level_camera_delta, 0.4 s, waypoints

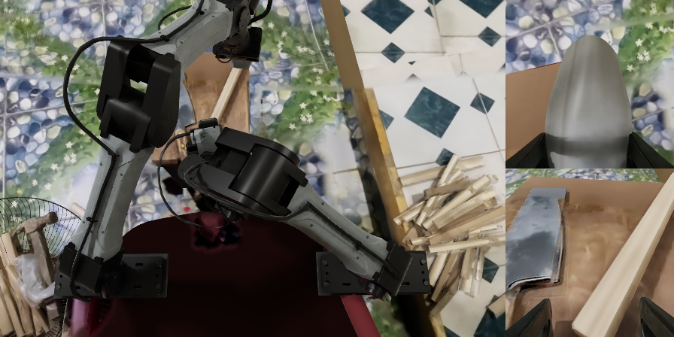R -111 808 313, -18 37 91, 98 -1 20, 56. L -29 748 492, 8 96 28, 99 -4 -15, 51. Camera 912, 0 96 26, 100 0 0

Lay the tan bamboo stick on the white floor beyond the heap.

R502506506500499500499 L500500500501500500495
